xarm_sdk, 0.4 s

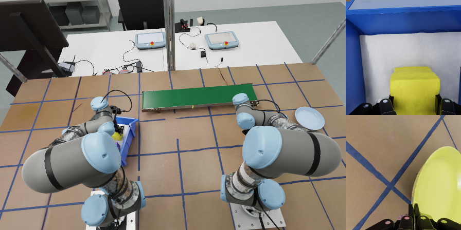R 306 -466 81, -43 -43 -79, -56 -56 61, 4. L 439 368 74, 1 0 -100, -25 -97 0, 52. Camera -106 39 1093, 54 -2 -84, -8 -100 -2
right.set_servo_cartesian([306.2, -466.2, 81.1, 142.2, 0.1, -44.8])
right.set_gripper_position(36)
left.set_servo_cartesian([438.8, 367.7, 74.0, -179.7, -0.5, -14.5])
left.set_gripper_position(504)

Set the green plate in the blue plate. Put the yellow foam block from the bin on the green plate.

right.set_servo_cartesian([383.5, -601.0, 103.9, 140.3, 0.1, -39.3])
right.set_gripper_position(0)
left.set_servo_cartesian([438.8, 367.7, 74.0, -179.8, -0.5, -14.5])
left.set_gripper_position(112)
